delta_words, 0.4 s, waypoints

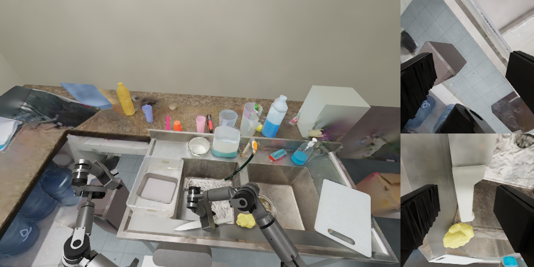R 101 1070 335, 41 91 8, -17 -1 98, 55. L -445 887 472, 4 97 26, 73 15 -67, 72. Camera 1123, 1 73 69, 100 -2 0

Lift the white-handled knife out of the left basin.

R right 20 down 33 away 1 tipaway 0 close 8 L right 0 close 1
